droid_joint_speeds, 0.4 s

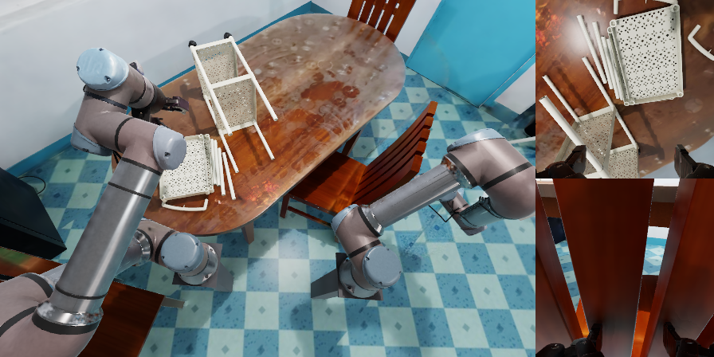R joints 27 -39 107 -111 -46 34, 469 -522 -127, 37 78 -50, 91 -42 0, 64. L joints 73 -126 112 -103 -82 -16, 375 371 429, 49 -1 -87, -3 100 -2, 88. Camera -146 44 1021, 46 2 -89, 7 -100 2

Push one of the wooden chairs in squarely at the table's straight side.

[0.01, -0.02, 0.07, -0.09, 0.03, 0.06, 0.28, 0.00, 0.00, 0.00, 0.00, 0.00, 0.00, 0.00]
